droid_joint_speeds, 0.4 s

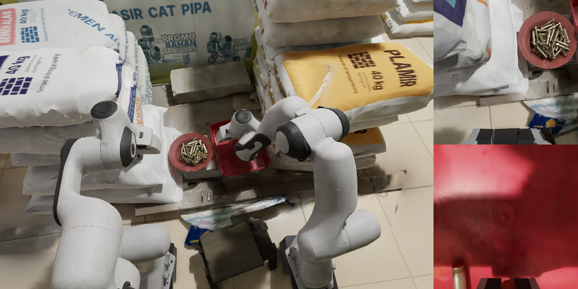R joints 15 40 6 -118 -34 170 -95, 557 -68 130, 23 5 -97, -21 98 0, 9. L joints 7 -50 -6 -158 -5 111 52, 302 322 473, 5 0 -100, -3 -100 0, 17. Camera -152 43 1302, 50 -1 -87, -5 -100 -2

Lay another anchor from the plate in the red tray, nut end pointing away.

[0.00, 0.00, 0.00, 0.00, 0.00, 0.00, 0.00, 0.94, 0.00, 0.00, 0.00, 0.00, 0.00, 0.00, 0.00, 0.77]
